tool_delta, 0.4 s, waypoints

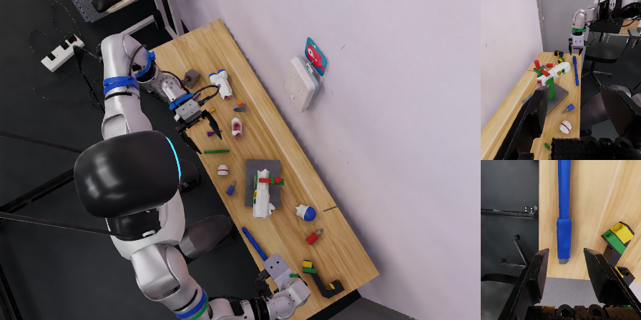R 129 1010 -74, 1 100 1, 81 -1 59, 43. L -80 847 283, 60 25 -76, -79 1 -61, 60. Camera 1067, 0 96 27, 100 0 0

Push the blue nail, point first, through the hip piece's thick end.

R499498546501500500499 L500500500500500500499
